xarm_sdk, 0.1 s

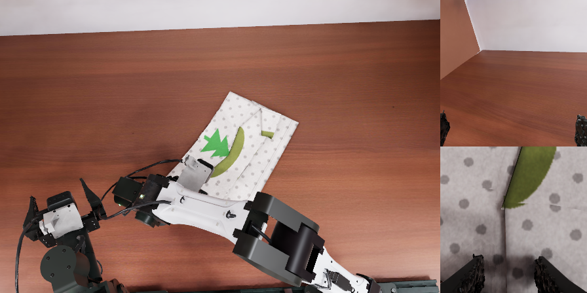R 254 89 32, 41 -29 -86, -54 -84 2, 34. L 221 347 182, 91 40 -9, 38 -91 -18, 88. Camera 22 24 895, 37 0 -93, -3 -100 -1
right.set_servo_cartesian([254.2, 88.8, 31.7, 178.9, -30.3, -32.4])
right.set_gripper_position(329)
left.set_servo_cartesian([220.9, 346.6, 182.1, -117.7, -78.2, -39.0])
left.set_gripper_position(850)

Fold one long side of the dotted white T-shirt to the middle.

right.set_servo_cartesian([254.8, 88.0, 32.2, 179.2, -30.1, -32.5])
right.set_gripper_position(326)
left.set_servo_cartesian([220.9, 346.6, 182.4, -117.6, -78.2, -39.1])
